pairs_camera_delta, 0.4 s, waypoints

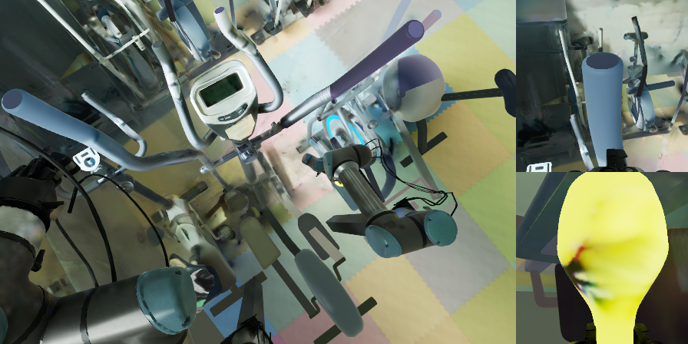R 586 34 1744, 89 39 23, 37 -92 13, 31. L -362 -30 450, -31 -57 76, 91 -40 7, 0. Camera 2074, 0 -19 -98

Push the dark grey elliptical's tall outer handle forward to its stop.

R: position x=+1 y=+3 z=+4 rotation rx=-0.2 ry=+0.1 rz=+0.0 grip=-31 | L: position x=+0 y=+0 z=+0
